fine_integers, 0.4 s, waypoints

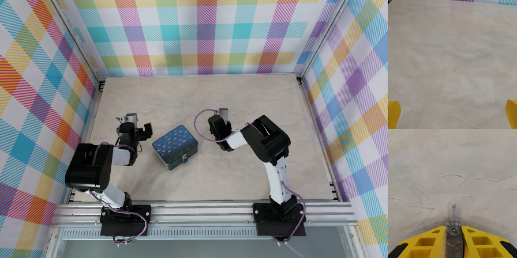R 439 -100 12, 84 -4 -55, -5 -100 0, 13. L 384 299 75, 88 8 -47, 12 -99 4, 94. Camera -165 9 966, 51 2 -86, -1 -100 -3
43944,-10026,1201,27393,-684,14864,1251,38404,29912,7503,-26660,-1897,-16088,9420

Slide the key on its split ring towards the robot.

28397,-7780,1843,26655,-2515,14479,732,38411,29911,7515,-26656,-1896,-16094,9420
